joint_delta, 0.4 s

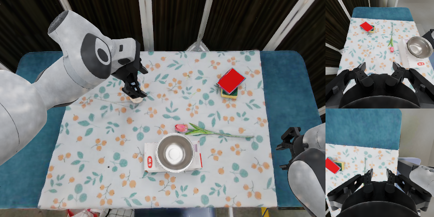R joints 9 -34 -27 -156 -18 123 37, 341 -356 236, 0 0 -100, -100 -8 0, 44. L joints 4 10 -12 -121 -40 130 60, 566 78 213, 3 -53 -85, -100 -7 0, 85. Camera 224 -1 843, 37 2 -93, 7 -100 1

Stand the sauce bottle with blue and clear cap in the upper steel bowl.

R500500500500500500500501 L645625551576324305772500
